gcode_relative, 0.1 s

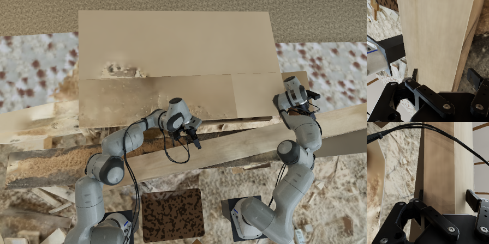R 494 -879 26, -67 -50 -54, -59 -8 80, 77. L 417 -144 80, -59 -33 -74, 76 9 -64, 87. Camera 222 -21 1489, 23 -3 -97, -11 -99 1

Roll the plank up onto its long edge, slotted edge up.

T1 G91 G1 X-0.2 Y0.0 Z0.9 A0.1 B-0.3 C0.0 S36.8
T2 G91 G1 X0.2 Y0.4 Z-0.8 A-0.1 B0.3 C-0.1 S87.3
